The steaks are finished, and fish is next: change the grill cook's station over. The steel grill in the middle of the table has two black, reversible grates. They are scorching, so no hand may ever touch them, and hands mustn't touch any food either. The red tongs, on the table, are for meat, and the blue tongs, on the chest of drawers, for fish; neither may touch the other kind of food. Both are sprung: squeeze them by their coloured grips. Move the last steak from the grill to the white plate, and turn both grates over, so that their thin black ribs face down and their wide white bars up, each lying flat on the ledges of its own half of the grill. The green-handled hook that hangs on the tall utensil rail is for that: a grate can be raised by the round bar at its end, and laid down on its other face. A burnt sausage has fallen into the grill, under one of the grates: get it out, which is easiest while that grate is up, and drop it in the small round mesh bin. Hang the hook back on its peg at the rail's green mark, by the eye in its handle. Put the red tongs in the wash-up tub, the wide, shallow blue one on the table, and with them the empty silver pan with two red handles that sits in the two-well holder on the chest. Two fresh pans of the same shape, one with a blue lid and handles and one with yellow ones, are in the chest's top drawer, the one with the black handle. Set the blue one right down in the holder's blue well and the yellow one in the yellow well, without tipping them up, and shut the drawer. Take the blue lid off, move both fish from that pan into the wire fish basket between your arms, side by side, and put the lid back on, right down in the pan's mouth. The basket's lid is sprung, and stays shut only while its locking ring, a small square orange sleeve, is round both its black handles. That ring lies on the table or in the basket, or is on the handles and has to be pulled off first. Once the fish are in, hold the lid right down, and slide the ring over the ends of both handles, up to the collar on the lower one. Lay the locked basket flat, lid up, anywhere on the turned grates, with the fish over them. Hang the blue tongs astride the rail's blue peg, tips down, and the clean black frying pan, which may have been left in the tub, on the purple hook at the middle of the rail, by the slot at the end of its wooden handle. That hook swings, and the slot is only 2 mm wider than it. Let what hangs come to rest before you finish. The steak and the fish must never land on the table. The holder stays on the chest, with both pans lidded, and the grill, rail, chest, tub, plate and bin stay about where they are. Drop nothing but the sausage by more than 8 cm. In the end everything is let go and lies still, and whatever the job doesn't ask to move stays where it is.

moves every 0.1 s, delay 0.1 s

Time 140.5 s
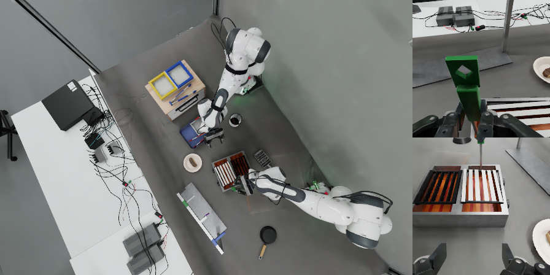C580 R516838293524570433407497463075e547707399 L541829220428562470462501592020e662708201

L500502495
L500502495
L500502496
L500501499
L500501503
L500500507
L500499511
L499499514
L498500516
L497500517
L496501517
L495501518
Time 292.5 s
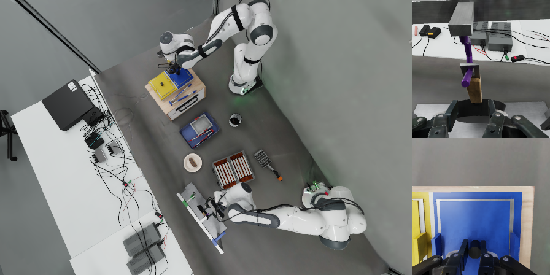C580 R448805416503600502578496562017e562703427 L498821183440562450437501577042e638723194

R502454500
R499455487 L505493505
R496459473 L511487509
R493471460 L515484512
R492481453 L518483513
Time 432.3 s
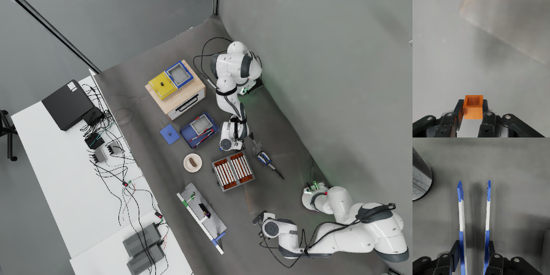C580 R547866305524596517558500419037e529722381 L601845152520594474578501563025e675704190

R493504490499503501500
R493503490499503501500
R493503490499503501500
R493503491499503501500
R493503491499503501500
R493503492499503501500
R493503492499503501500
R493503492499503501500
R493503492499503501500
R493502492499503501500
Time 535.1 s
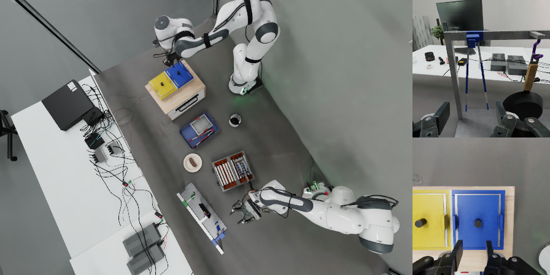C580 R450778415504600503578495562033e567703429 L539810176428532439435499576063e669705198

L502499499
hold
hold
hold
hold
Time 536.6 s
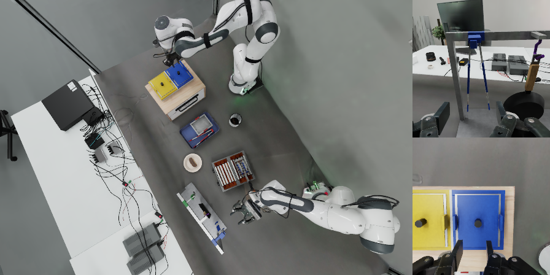C580 R450778415504600503578495562033e567703429 L540810175428532438435500576063e670705197

hold
hold
hold
hold
hold
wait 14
done
